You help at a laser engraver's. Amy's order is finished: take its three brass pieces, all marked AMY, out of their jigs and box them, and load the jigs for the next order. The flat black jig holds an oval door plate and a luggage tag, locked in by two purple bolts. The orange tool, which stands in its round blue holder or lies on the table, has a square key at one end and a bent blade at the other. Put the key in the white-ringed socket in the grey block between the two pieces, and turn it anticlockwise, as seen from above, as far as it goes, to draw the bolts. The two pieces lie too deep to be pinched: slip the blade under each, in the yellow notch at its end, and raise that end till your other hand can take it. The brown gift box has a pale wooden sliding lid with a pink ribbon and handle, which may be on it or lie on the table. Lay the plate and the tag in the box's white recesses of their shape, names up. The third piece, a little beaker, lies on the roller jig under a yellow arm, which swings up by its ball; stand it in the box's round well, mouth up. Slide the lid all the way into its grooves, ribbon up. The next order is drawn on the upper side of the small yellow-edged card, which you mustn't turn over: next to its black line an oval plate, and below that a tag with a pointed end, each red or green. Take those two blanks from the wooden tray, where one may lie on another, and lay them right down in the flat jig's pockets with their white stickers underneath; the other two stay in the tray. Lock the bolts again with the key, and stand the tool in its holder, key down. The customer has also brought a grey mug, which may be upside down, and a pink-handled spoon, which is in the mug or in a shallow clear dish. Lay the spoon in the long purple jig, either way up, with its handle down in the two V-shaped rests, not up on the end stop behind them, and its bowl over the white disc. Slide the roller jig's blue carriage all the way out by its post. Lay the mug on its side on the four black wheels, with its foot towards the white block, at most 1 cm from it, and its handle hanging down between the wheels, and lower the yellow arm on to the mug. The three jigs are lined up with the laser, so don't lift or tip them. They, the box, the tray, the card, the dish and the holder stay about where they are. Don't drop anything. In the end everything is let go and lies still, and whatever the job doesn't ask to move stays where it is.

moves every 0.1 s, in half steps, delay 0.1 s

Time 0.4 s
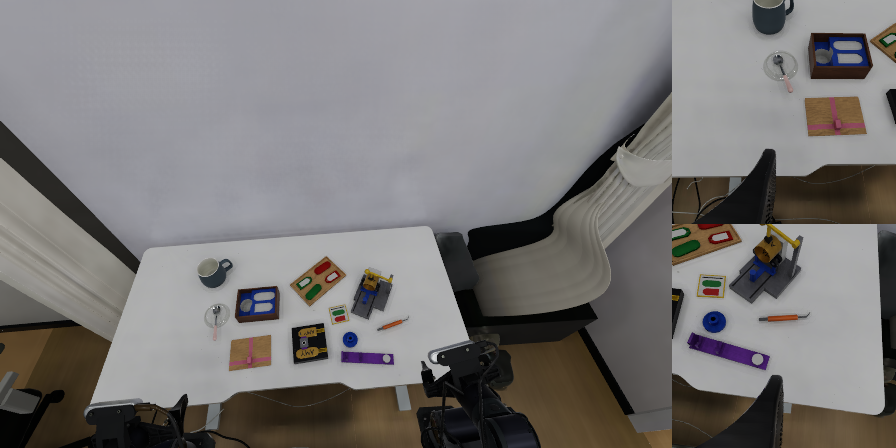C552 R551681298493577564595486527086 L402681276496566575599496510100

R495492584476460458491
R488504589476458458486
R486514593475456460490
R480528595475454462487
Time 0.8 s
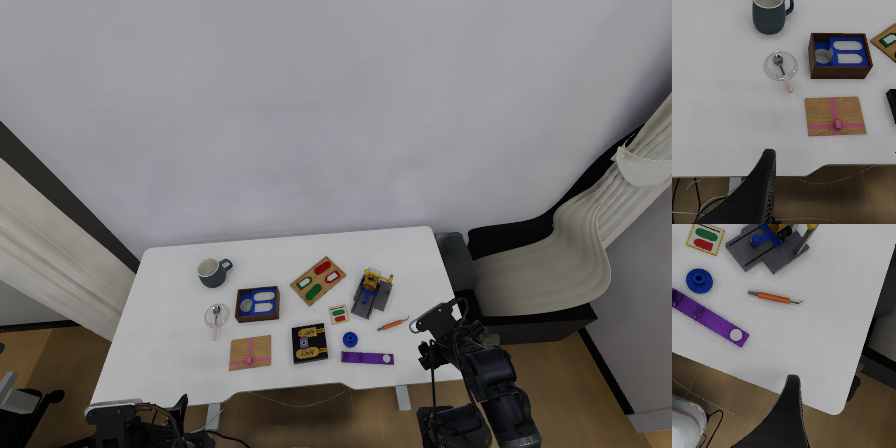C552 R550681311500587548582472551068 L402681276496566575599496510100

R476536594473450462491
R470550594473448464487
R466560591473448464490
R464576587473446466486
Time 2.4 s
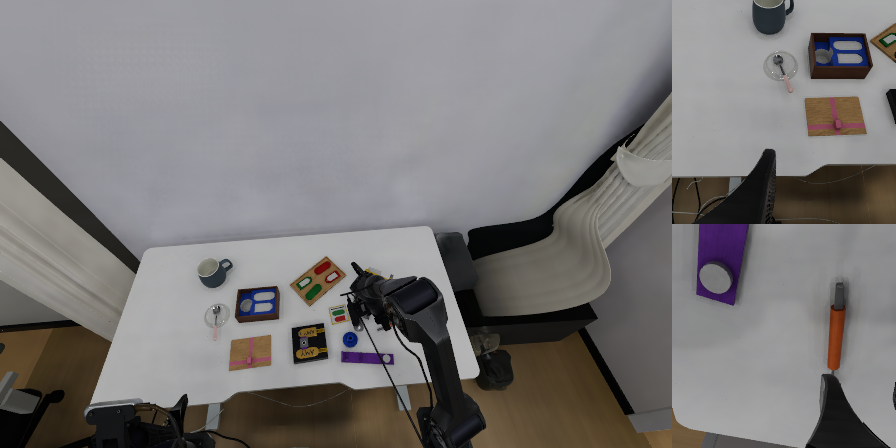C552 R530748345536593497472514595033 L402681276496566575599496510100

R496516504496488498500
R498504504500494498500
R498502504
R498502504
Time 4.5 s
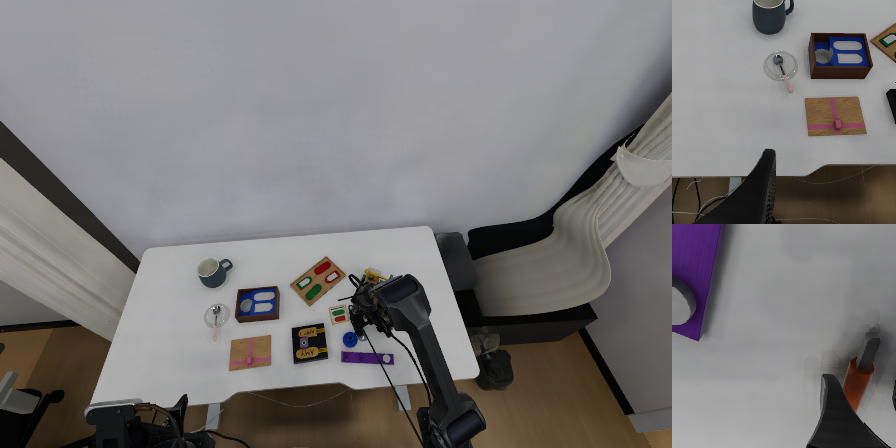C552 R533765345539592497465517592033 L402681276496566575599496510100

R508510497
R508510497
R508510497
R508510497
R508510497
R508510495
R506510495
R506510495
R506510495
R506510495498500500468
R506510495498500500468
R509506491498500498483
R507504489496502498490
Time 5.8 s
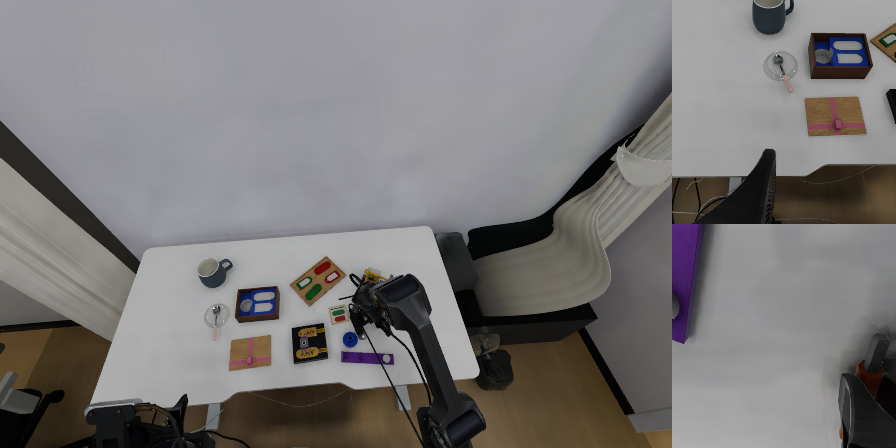C552 R533766347537593499464515592012 L402681276496566575599496510100

R507506489496502498490
R507506489496500498490
R507506489
R507506489
R507504489
R507504489
R507504489
R505504490
R505504492
R504504494
R504504494
R504504494
R505504492
R505504492
R505504492
R505504492
R505504492
R505504492
R505478492 L482486519503500512494
R505454492 L465472539506502527494
R495442492500518502490 L442448571510506549485
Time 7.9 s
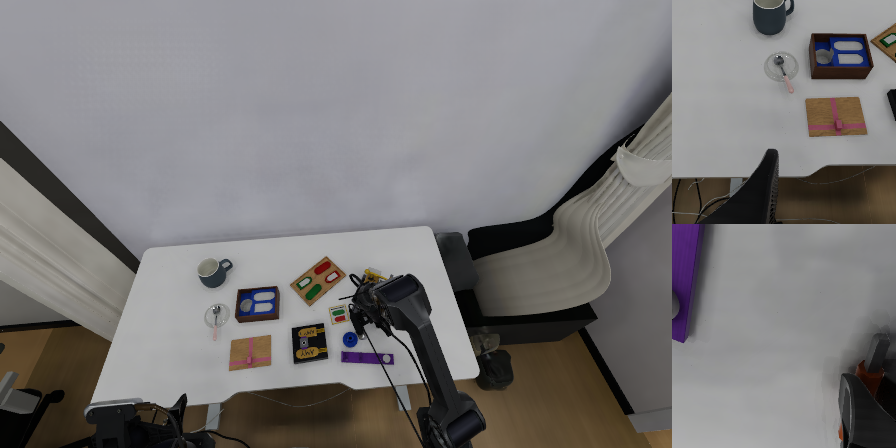C552 R533766346538593498464516592012 L401680277494566575600498509096

R482434498505534506490 L424426596512510567488
R461442505513558513490 L424414612513518579482
R447454506517574517490 L429410620513522583487
R435460508517586517490 L447418622511530585483
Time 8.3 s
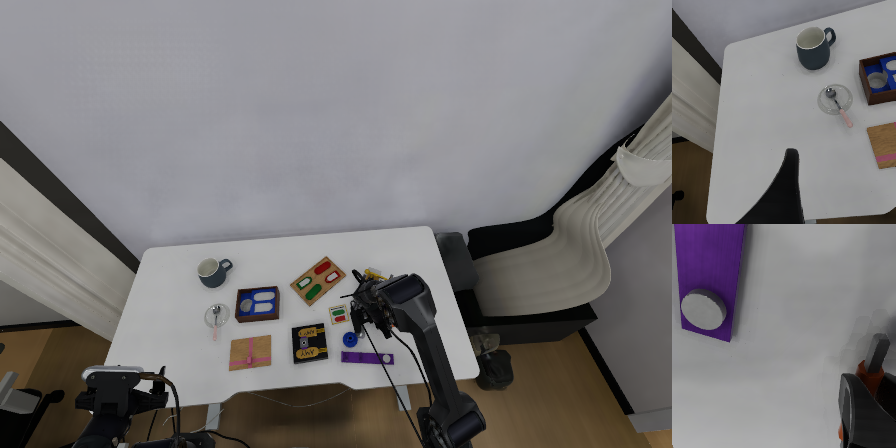C552 R532760342535593491483516597012 L390671292477558578594533503074

R429460510514590519490 L461422623509534585488
R423458511512590519490 L481432623507538583484
R419456513510590521490 L497440624507542581489
R414452517506590521490 L517454624505548577484
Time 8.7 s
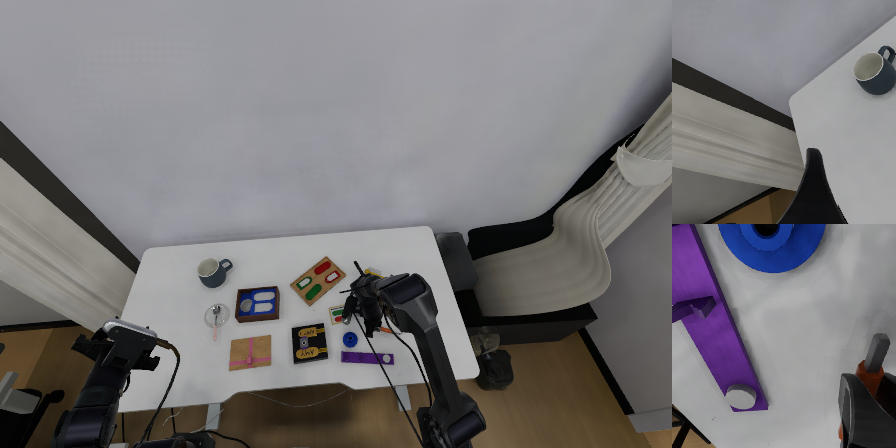C552 R524759341523596482524512596012 L383661309469545584573568491055

R410448518504590520490 L534464621504552575489
R406442520500590522490 L548480617502554570488
R404438522498588522490 L559492611502556566492
R399432525494588524490 L564504592501554556500
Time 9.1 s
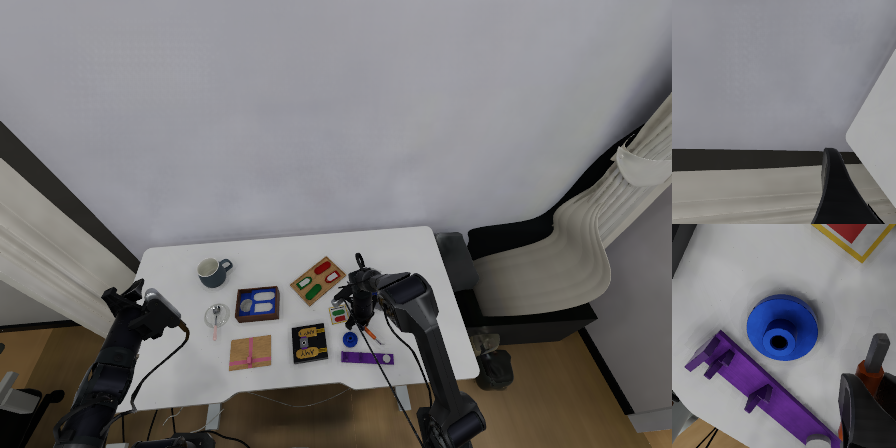C552 R511755341502597475571516568012 L388657331478532592528592474035

R397428527492586525490 L566512576502550546500
R395420531488586527490 L573530564502554542500
R393414533485584529490 L581544561502558542500
R393404535481584531490 L595560560502566542500
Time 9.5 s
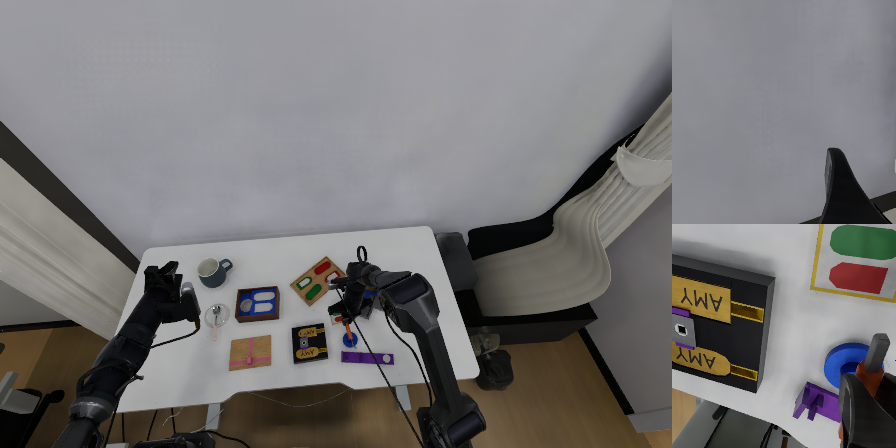C552 R496750342480594472593527525012 L399661344500531595491595469032

R392398537477582532490 L604578555499572540500
R396390539473576532490 L611596546495576538500
R398386539471572534490 L613602540495578536500
R417394535477556530490 L609608519494576526500
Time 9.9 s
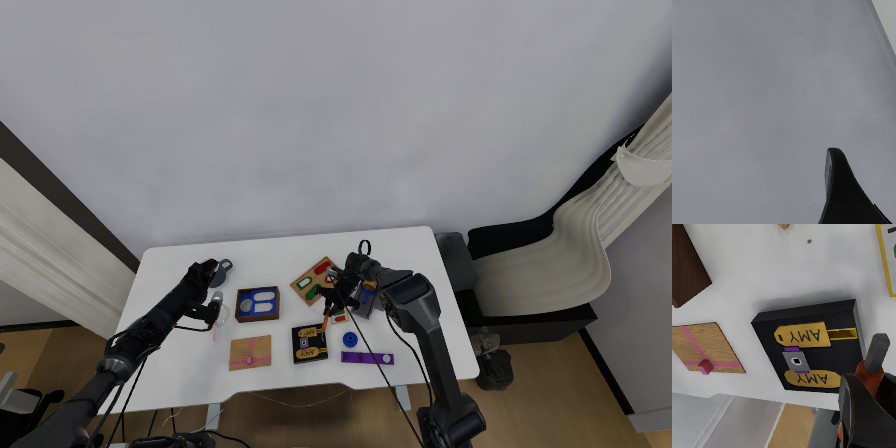C552 R482740346456586474589539476012 L416676353529538588459588476032

R433406528482542527490 L604612499492574517500
R456426522492524517490 L603614473489574507500
R473440516501510512490 L600612456490574501500
R481448512505502508490 L596606436489574493500
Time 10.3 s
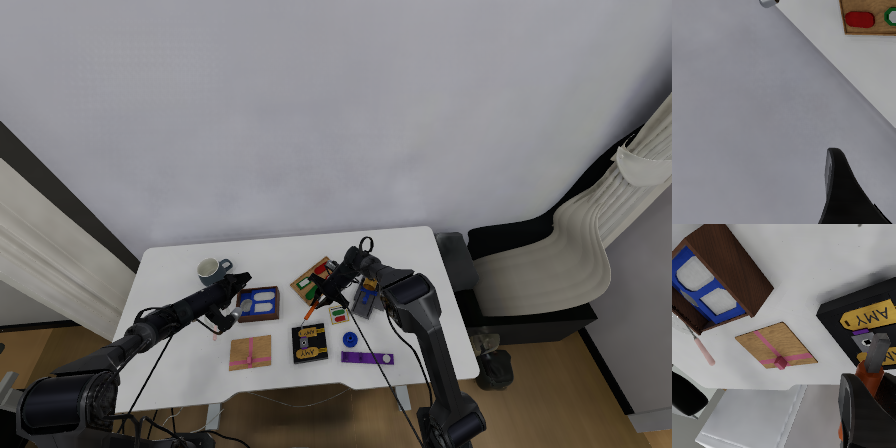C552 R473734349443578476577541451012 L432696352558547567444582491032

R483450513507500509490 L591602421489574487500
R483452511507500509490 L592586432489562483500
R483452511507500509490 L593572446491550483500
R487460509505498506490 L580548475497528488500
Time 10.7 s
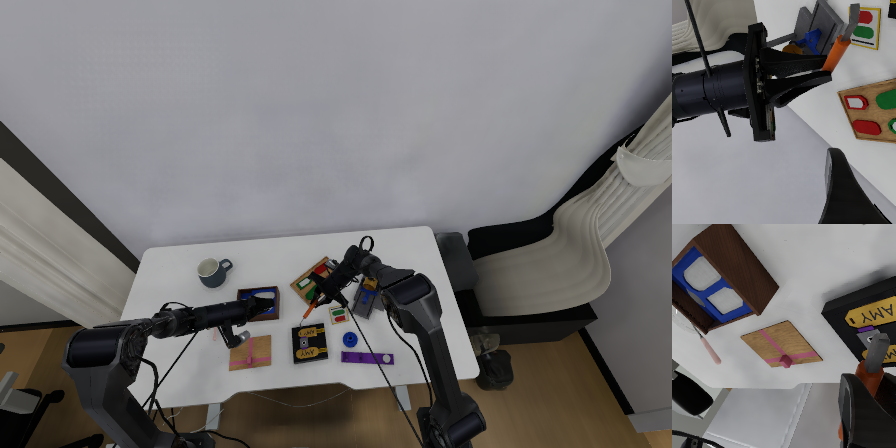C552 R473731350441578477576542450012 L447714340581547536448585505032

R492476505 L566532498501514492500
R496490500 L540514507
L519502510
L505498506
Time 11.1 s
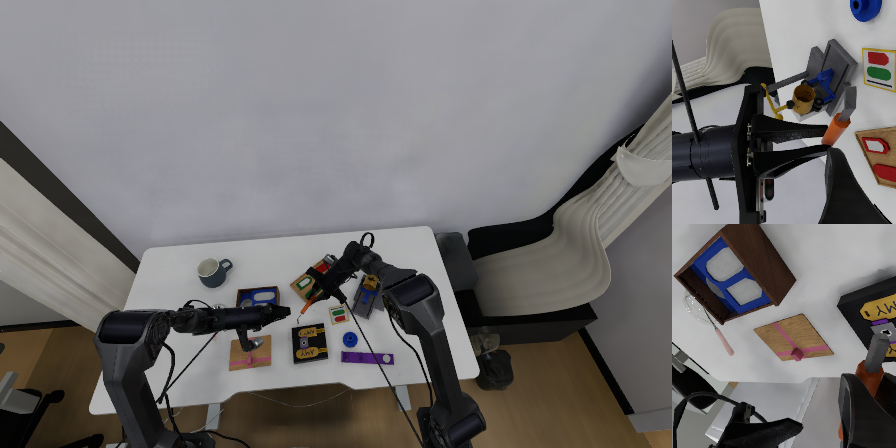C552 R471727351440577478575545451012 L456719338585544528452587510032

L504498504
L504498502
L504500502
L504498502
hold
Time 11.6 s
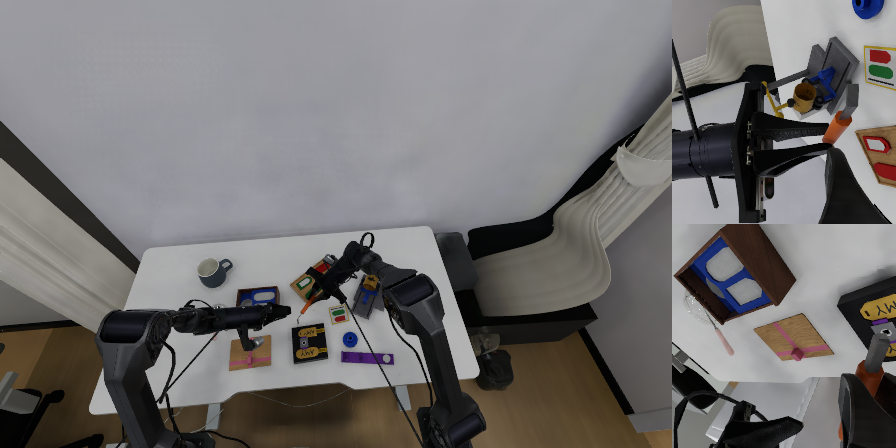C552 R471727351440577478575545451012 L457720339585544528452587510032

hold
hold
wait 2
L525510510496498500500
L550520520
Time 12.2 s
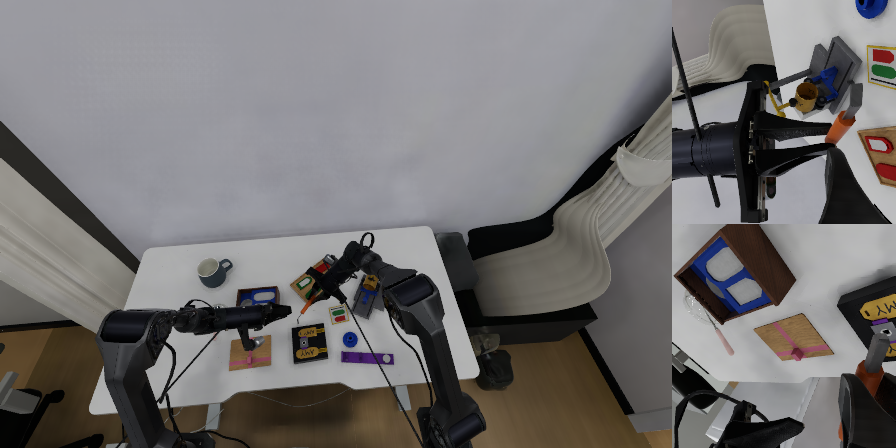C552 R471727351440577478575545451012 L458719339586543528453588510032

L558526525496496502500
L550528524496494504500
L536524519496494504500
L527522516496496504500
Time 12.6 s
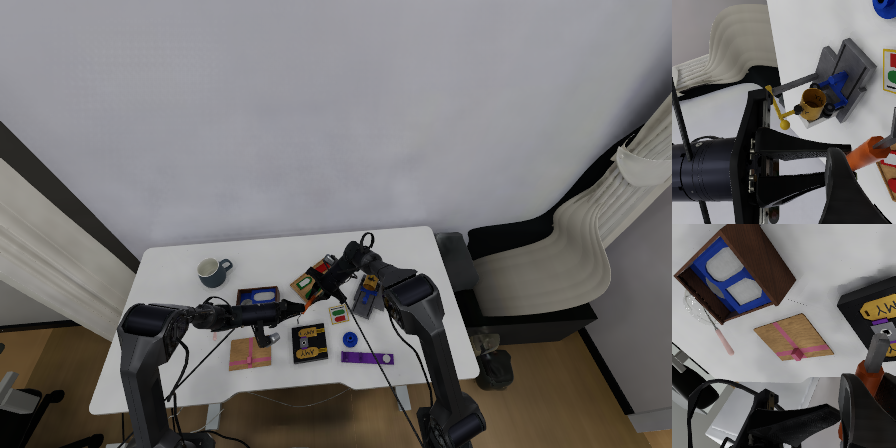C552 R471727351440577478575545451012 L466722342586542528454588509032

L513514511
L503510506
L498506504
L496506502
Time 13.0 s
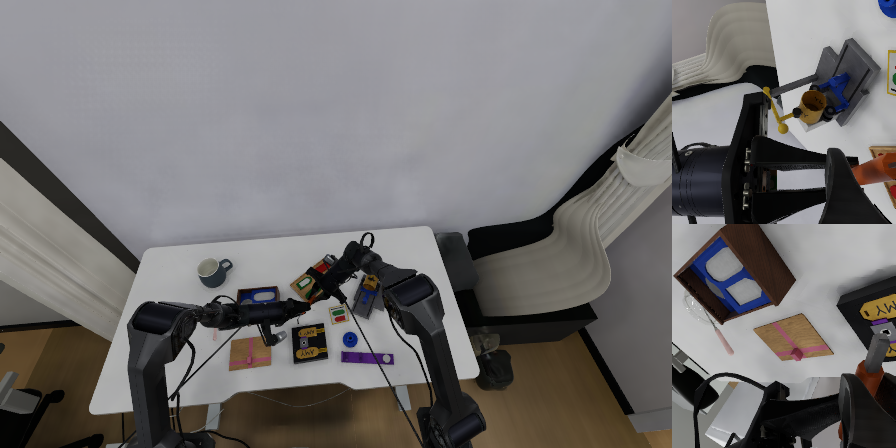C552 R471727351440577478575545451012 L470724344586543528453588508032

L496506502
L496506502
L498506502
hold
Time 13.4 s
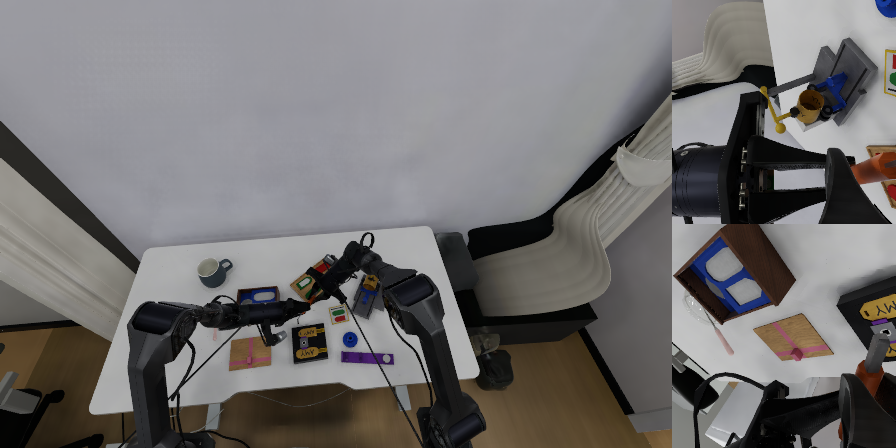C552 R471727351440577478575545451012 L470725344585544528453588507032

hold
hold
L500500500500500500468
L500500500500500500468
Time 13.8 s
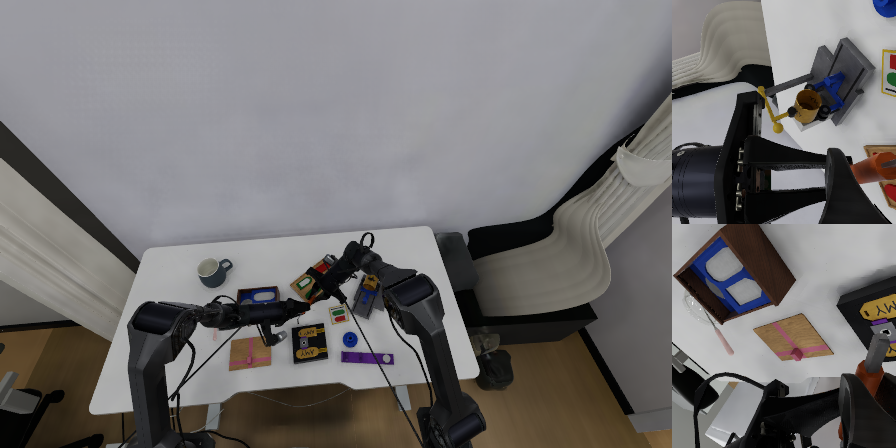C552 R471727351440577478575545451012 L470725344585544528452588506025

L500500500500500500483
L500498500500500498489
L500498500500500498489
L500498500500500498489
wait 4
R498500500500502500514
R500500500500502500514
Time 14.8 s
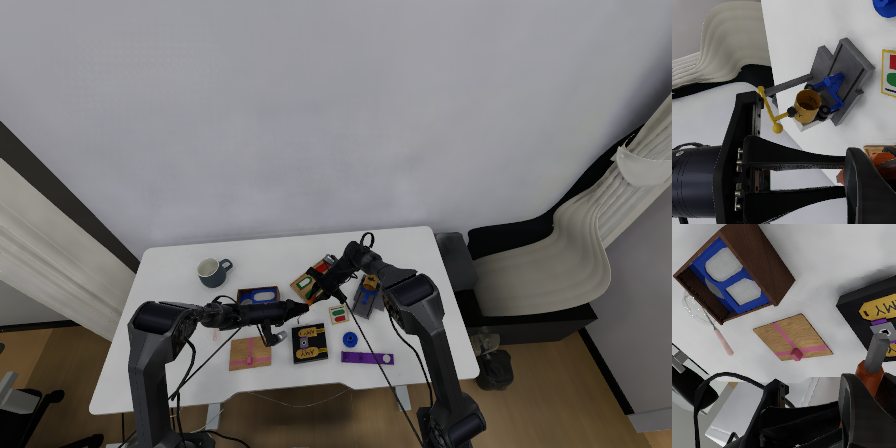C552 R471727351440577478575545451013 L470725344585544528452588506012

R500500500500500500510
hold
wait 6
R516482505 L499504494484488501490
R531462511 L497510490466478499490
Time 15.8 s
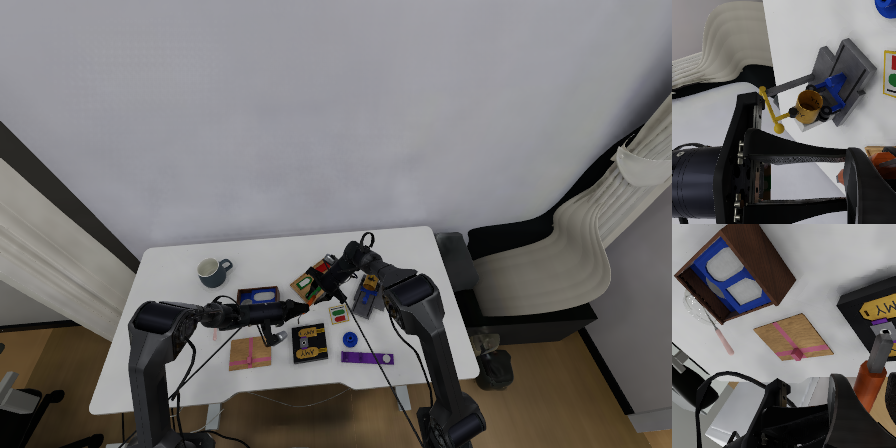C552 R471727351440577478575545452024 L470725344585544528453588505012

R554454521496514500500 L494516481444466497490
R572454532492528497500 L494516475432458496490
R585478541482550494505 L494518473424454495490
R591500542473566492505 L494518473422452495490
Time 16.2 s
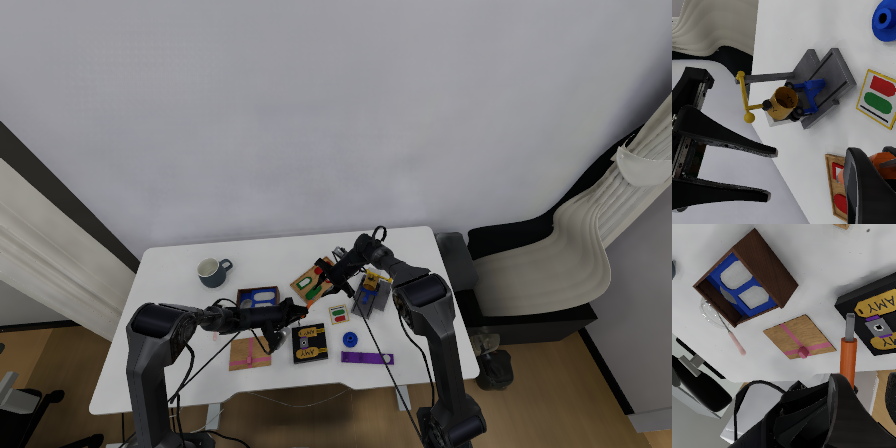C552 R477720354438576482572545447024 L469727342582549530456587477012

R592514546469576491505 L492518473422452495490
R590516552471582491500 L492518471422452495490
R590514556473584492505 L493518469422454495490
R590512556473584492500 L493520467424456495490
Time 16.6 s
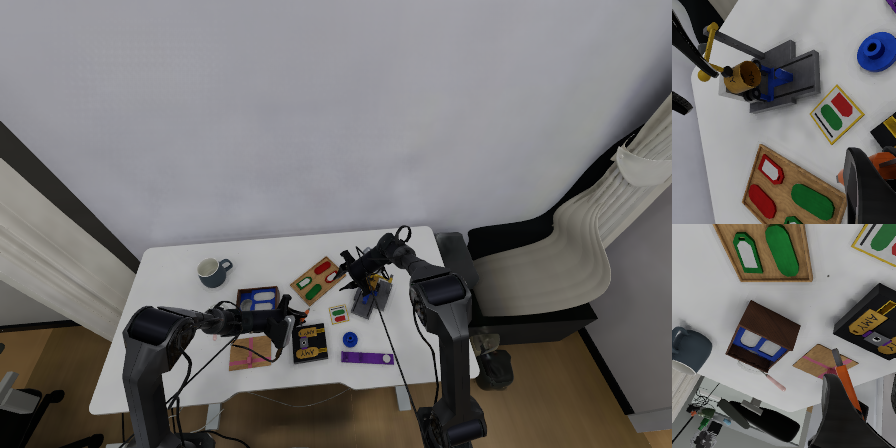C552 R494721362438578495542529414032 L468730339575560528476564427012

R590512556471584491500 L493520467426456498490
R592514554471584489500 L493518467428458498490
R590514552473580490500 L492516473430458498490
R590514548473576490500 L492516477434460498490
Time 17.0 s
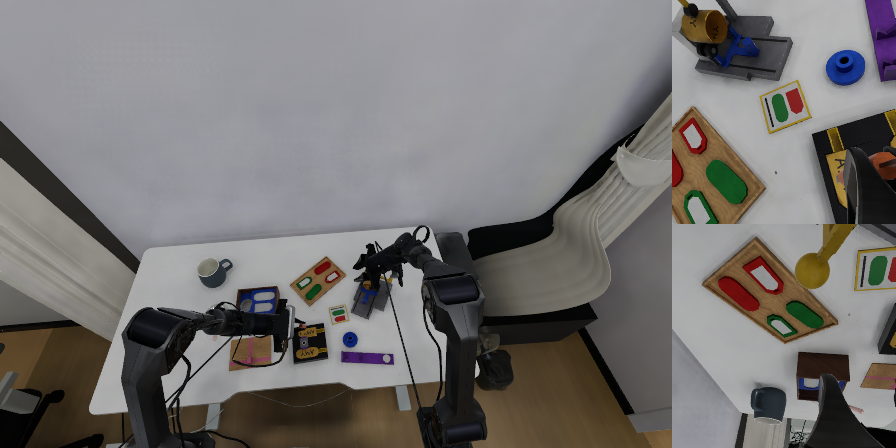C552 R508723371443581511499512401035 L467734333571568519500527404012

R575512539479562492500 L493526487454470498490
R559508533485548493500 L495540494472482502490
R536504523494528496500 L496534498488494503490
R519504516498514496500 L496518502494496501490
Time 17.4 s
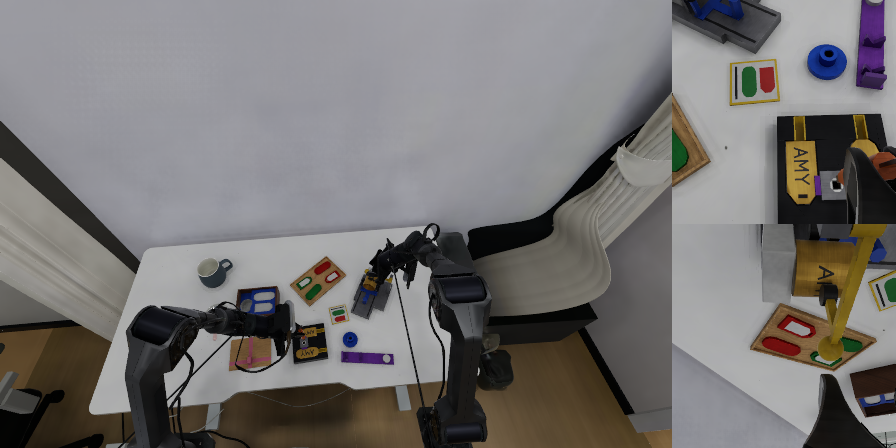C552 R518724375451586517467500406035 L466738330570571512516501401012

R511504511500506496500 L497506506
R509502509 L500502504
R507502509 L500502504
R505502508 L500502504
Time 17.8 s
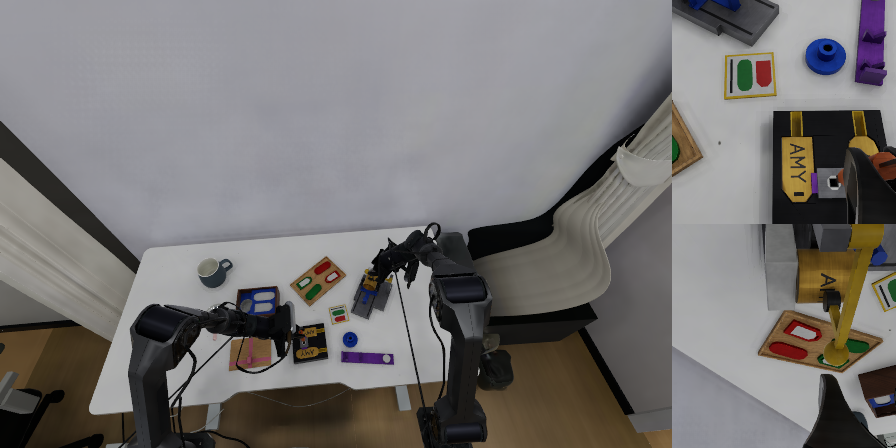C552 R519724376452586518464499407035 L466739330569571511516500401012

R505502506 L498502504
R504504504
R502504502
hold
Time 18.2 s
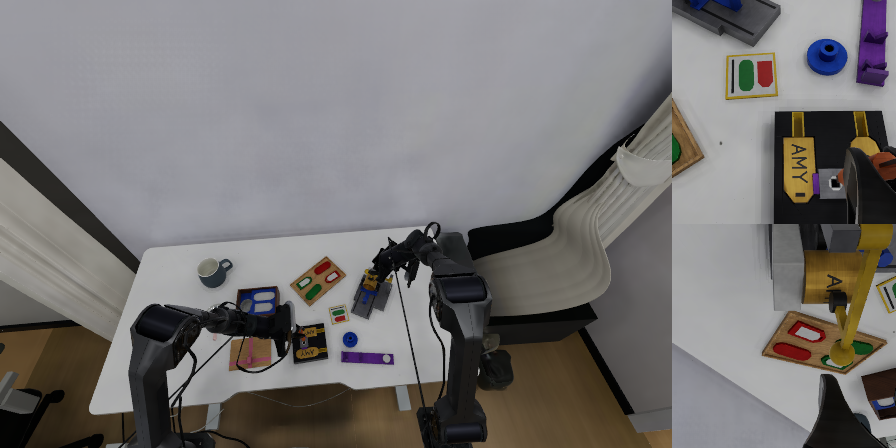C552 R520725377453586519463500407035 L466739330569571512517500401012

hold
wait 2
L500512500500502502490
L502522496500504504490
L502518496
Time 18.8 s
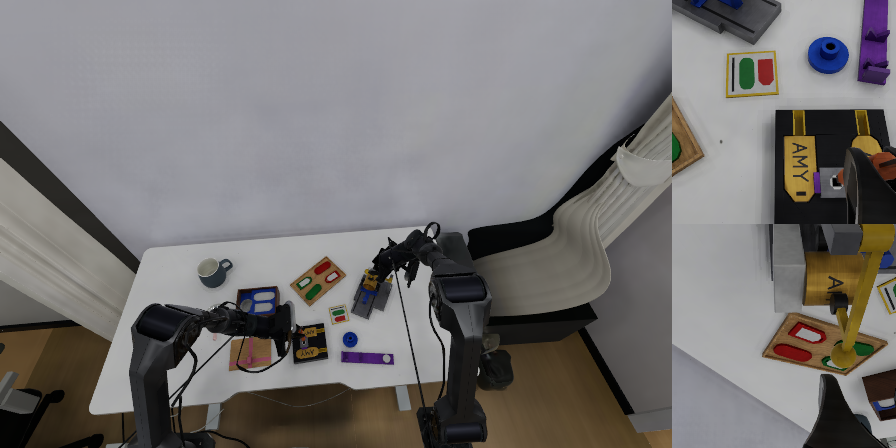C552 R520725377454587519463500407035 L466740331569571512517500401012

L500510498
hold
hold
hold
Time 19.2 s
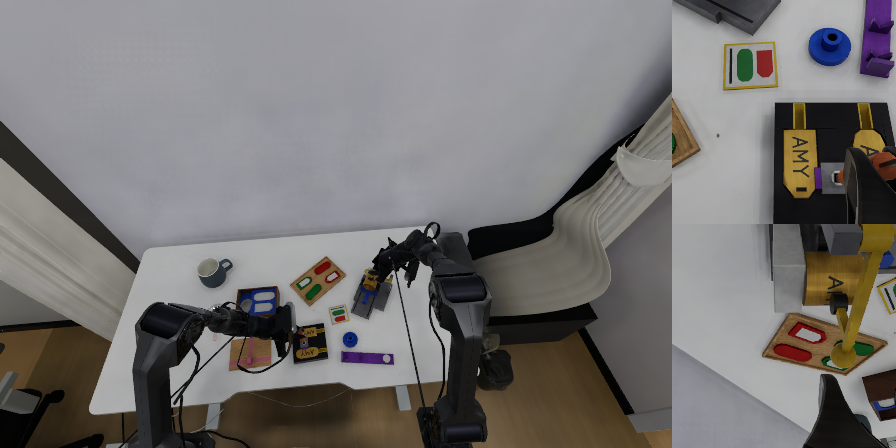C552 R520725377454587519463500407035 L465742331568572511517499401012

hold
hold
hold
hold
hold
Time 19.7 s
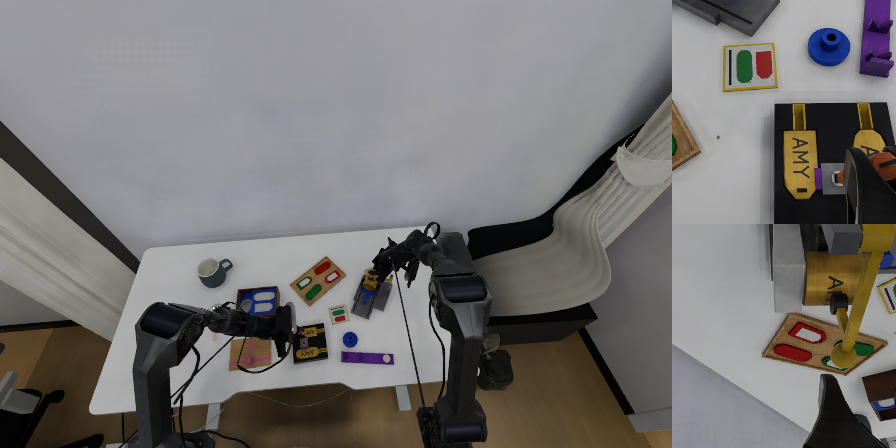C552 R520725377454587519463500407035 L466742330568572511516500401012

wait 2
L500504500
L502510498
L502516500
L502520500
L500514500
L500506500
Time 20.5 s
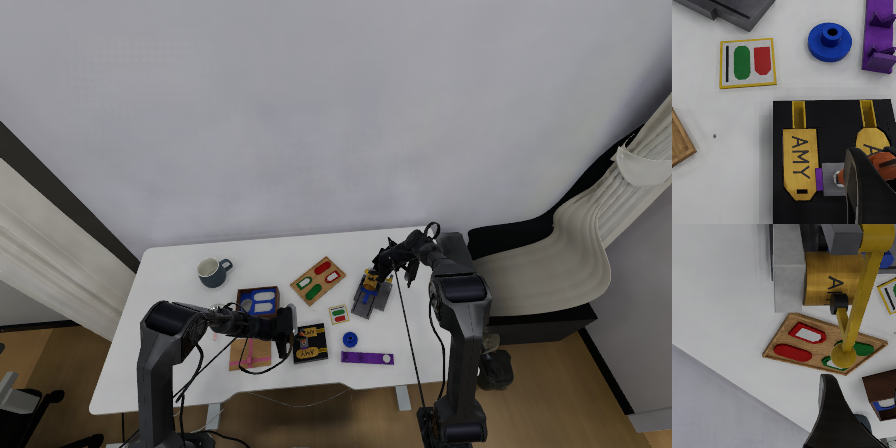C552 R520725377454587519463500407035 L466745330568573511516500401012

hold
hold
hold
L500500500500484498490
L500500502500466498490
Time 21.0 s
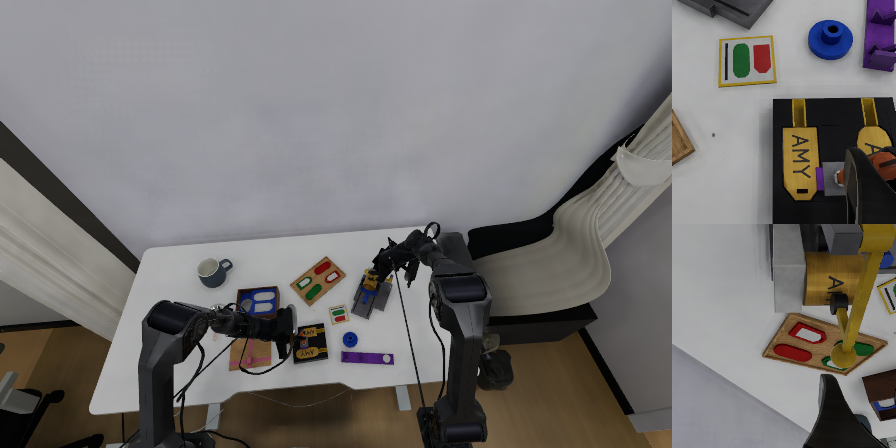C552 R520725377454587519463500407035 L466745330568573511517500401012

L500500502500454498490
L500496502500450500490
L500496502500448500490
L500498502500446498490
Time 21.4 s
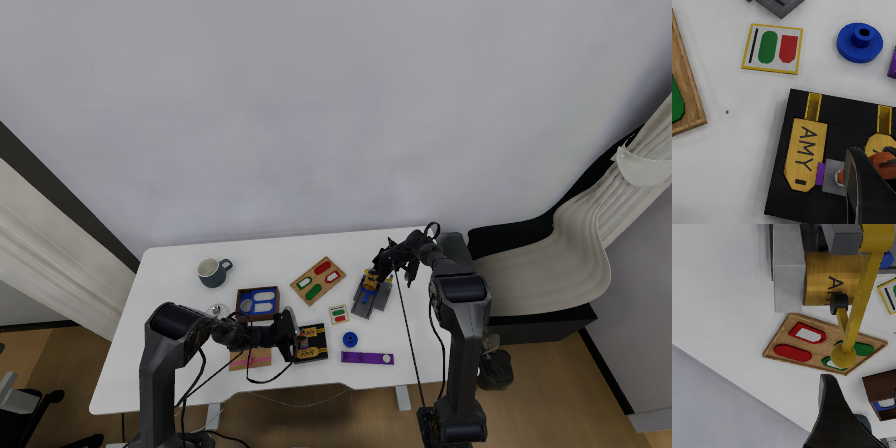C552 R520725377454587519463500407035 L465746331563572527540500408012

L498496502500446498490
L498496502500446498490
L498496502500444498490
L498496502500442498490
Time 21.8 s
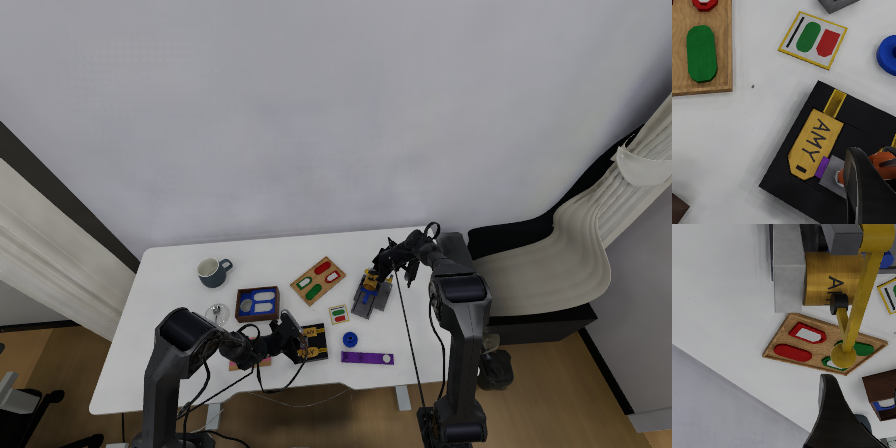C552 R520725377454587519463500407035 L465746331552573545566500425012

L498496502500442498490
L496496502500442498490
L496496500500442496490
L496498500500442496490
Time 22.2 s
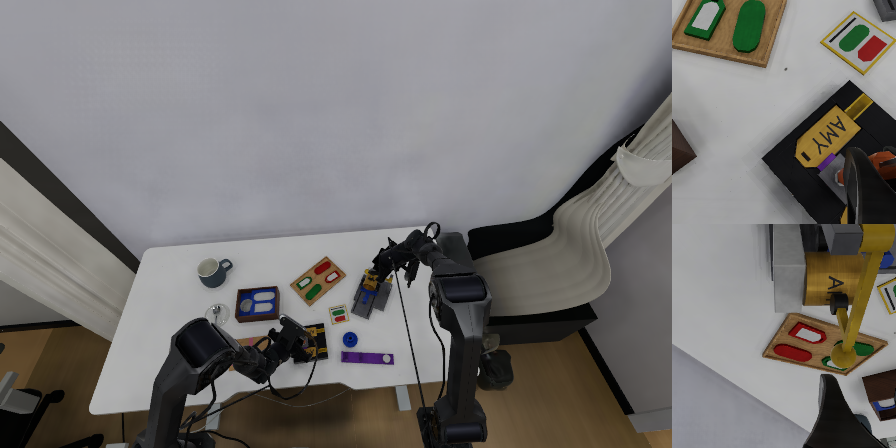C552 R520725377454587519463500407035 L465746332536573558585500447012

L496496500500444498490
L496496500500444498490
L496498500498444498490
L496498500498442498490
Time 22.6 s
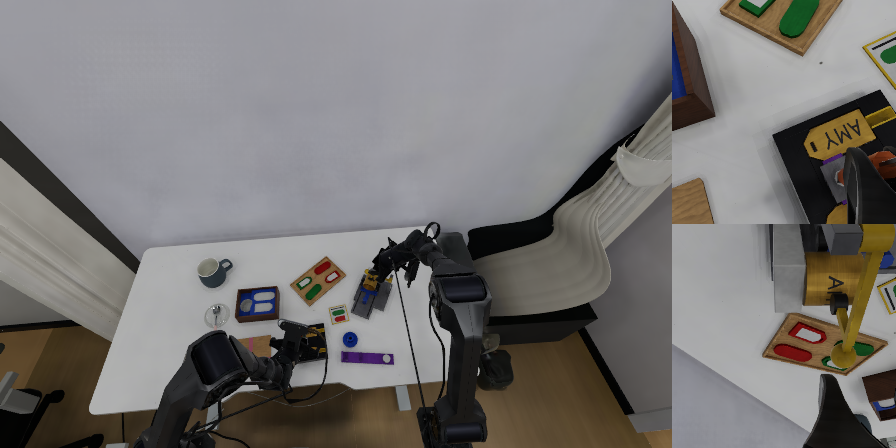C552 R520725377454587519463500407035 L464746332513572568598500481012

L496496500498448498490
L498496500500454498490
L498496500500472500490
L498496500500484498490
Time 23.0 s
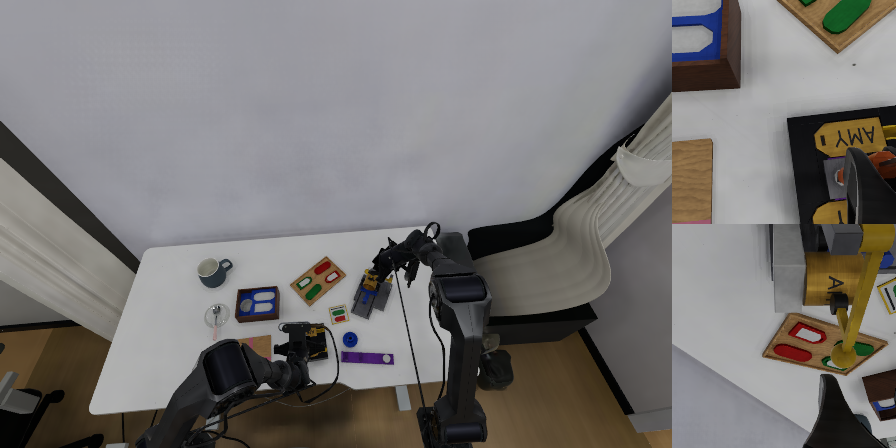C552 R520725377454587519463500407035 L463746332494573568600501508012

L498496502502504498490
L498496504502518498490
L498496504502526498490
L500498502500530498490
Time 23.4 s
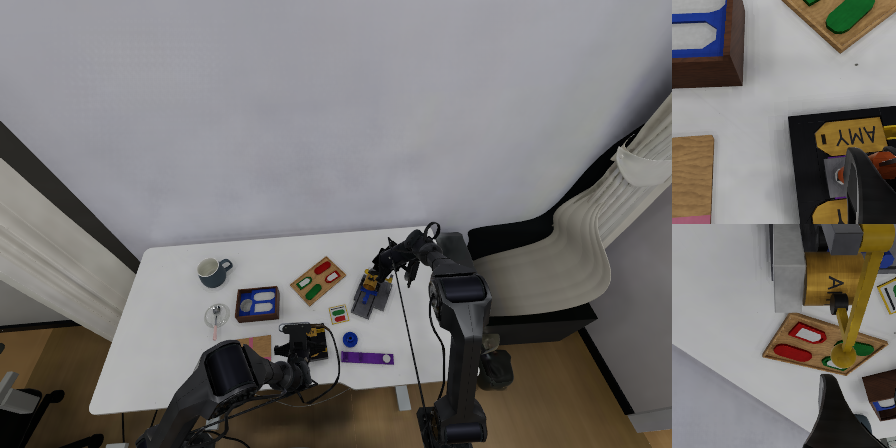C552 R520725377454587519463500407035 L463746331494572569600501508011

L500498504500520498490
L498496504500510498490
L498496502
L498496502
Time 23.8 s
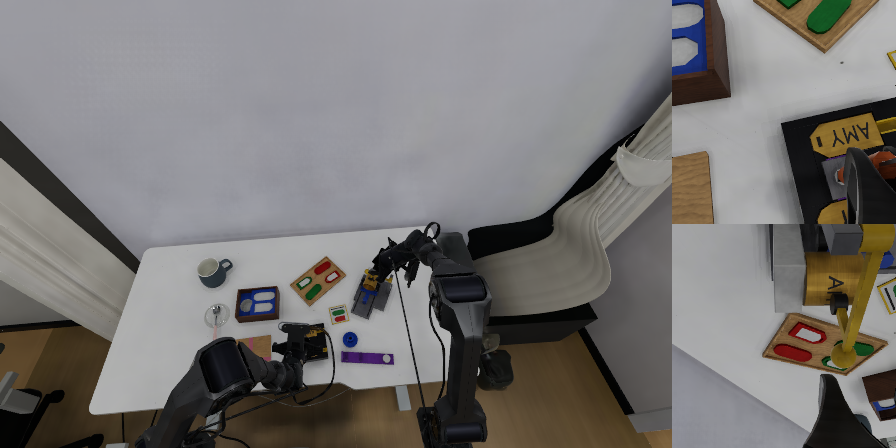C552 R520725377454587519463500407035 L463746332503572569600501495011

L498496504
L498498504
L498498502
hold
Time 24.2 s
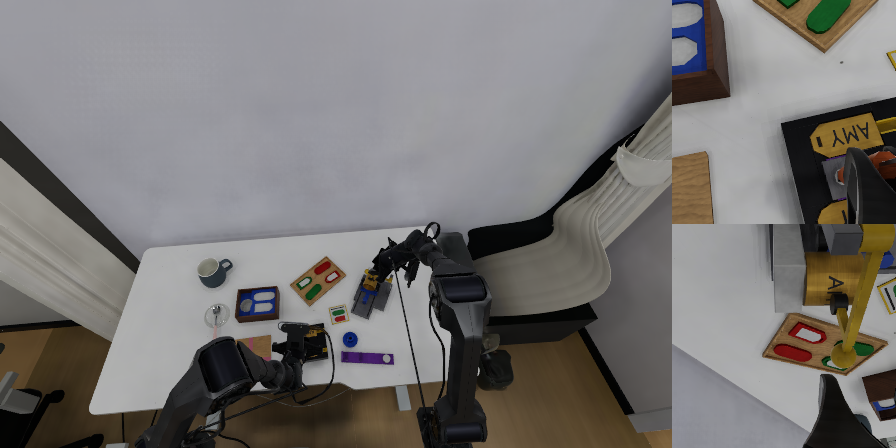C552 R520725377454587519463500407035 L463746332503573569600500495011

hold
hold
hold
R490518503
R479534506
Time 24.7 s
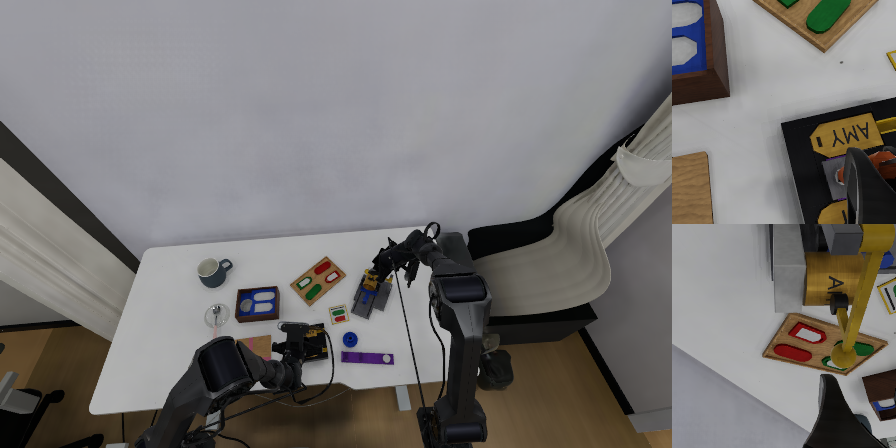C552 R520725377454587519463500407035 L463746332504573569600500495011

R473542508
R471538508502498500500
R471528508
R473522508
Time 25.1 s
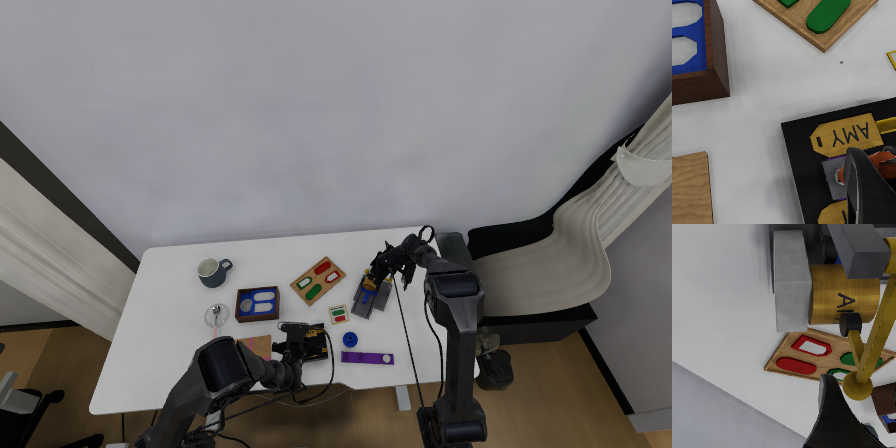C552 R518732378455587518462500408035 L463746332504573569600500495011

R479512506
R484504503
R486500501
R488498501
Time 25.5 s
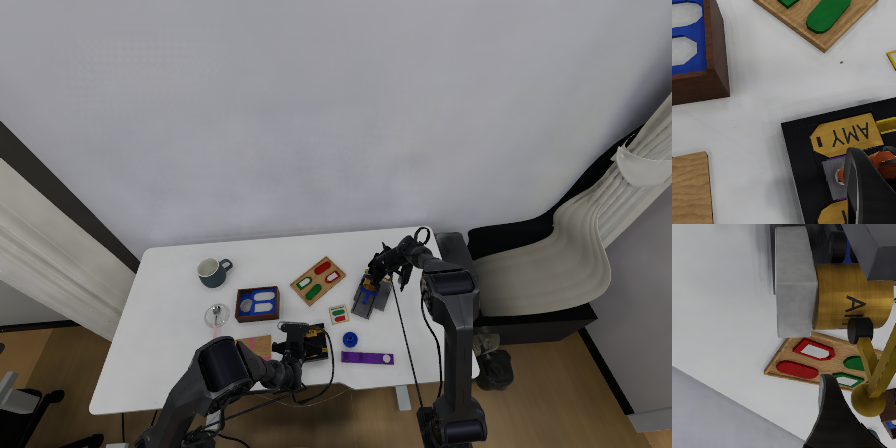C552 R517735379455587519462500407035 L463746332504573569600500495011

R488498501
R488498499
R490498499
R494498499
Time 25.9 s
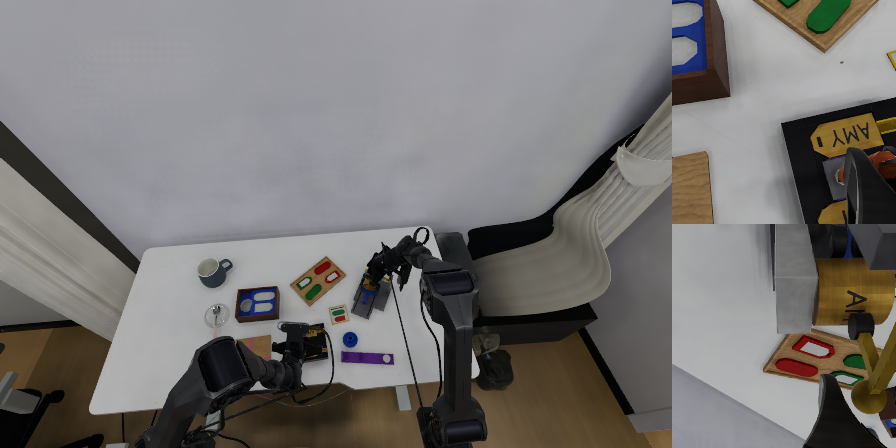C552 R516734379454587519463501407035 L463746332504573569600500495011

hold
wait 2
R500500500500500500495
R500500500500500500495
R500500500500500500490
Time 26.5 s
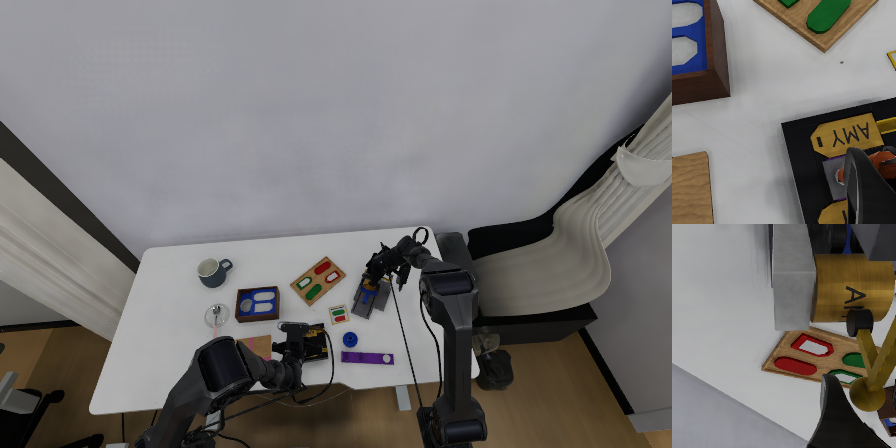C552 R515734379454587519463501407032 L463746332504573569600500495012

R500500500500500500490
R500500500500500500490
R500500500500500500490
R500500500500500500491
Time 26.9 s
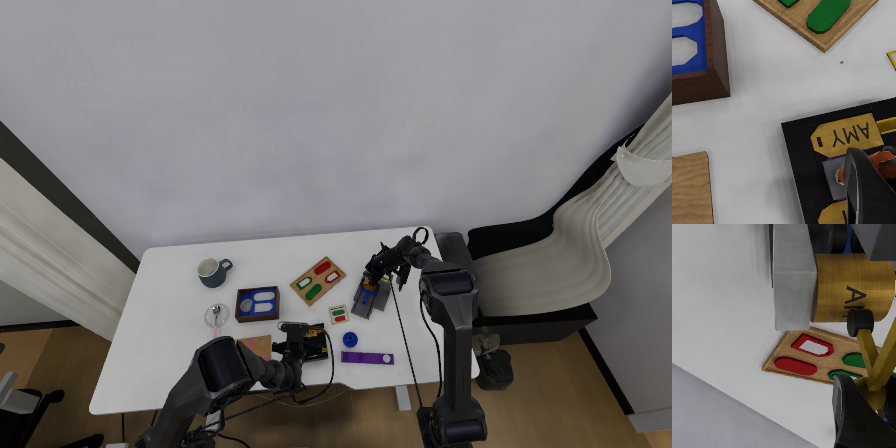C552 R515734379454587519463501407018 L463746332504573569600500495012

R500500500500500500491
R500500500500500500495
R500500500500500500495
R500500500500500500495
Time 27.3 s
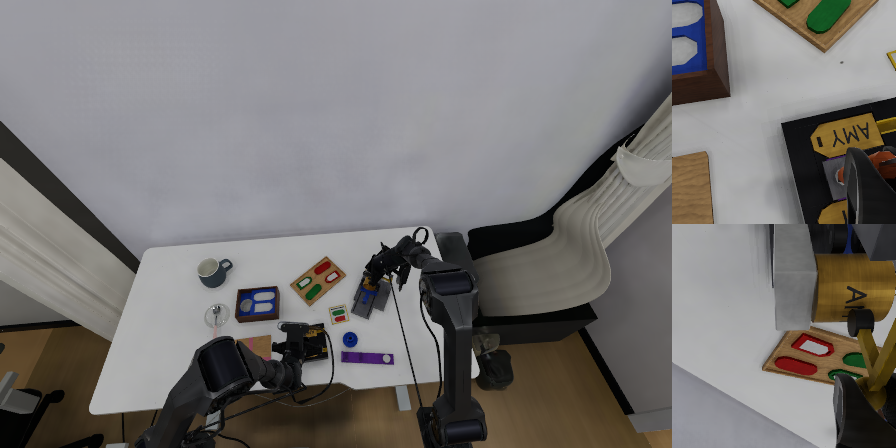C552 R515734379454587519463501407018 L463746332504573569600500495012

R500500500500500500505
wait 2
R508476497
R518452496
R533432489
R544420484
